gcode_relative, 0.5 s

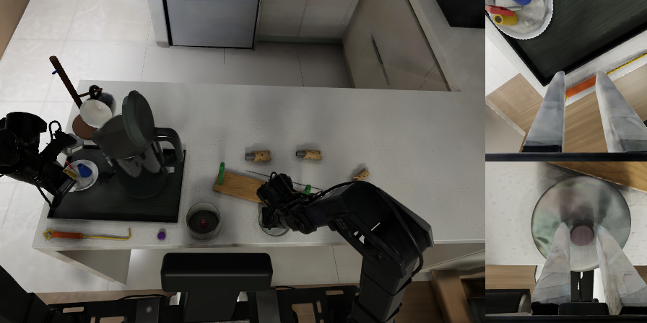R 272 -176 52, 31 1 -95, 2 -100 -1, 22. L 314 355 162, 19 -9 -98, -55 -83 -3, 25. Camera -5 -3 871, 48 -9 -87, -2 -100 9

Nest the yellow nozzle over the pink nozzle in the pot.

T1 G91 G1 X0.0 Y0.0 Z0.0 A0.0 B0.0 C0.0 S9.3
T2 G91 G1 X50.1 Y44.0 Z-28.4 A0.0 B1.2 C-9.2 S25.9
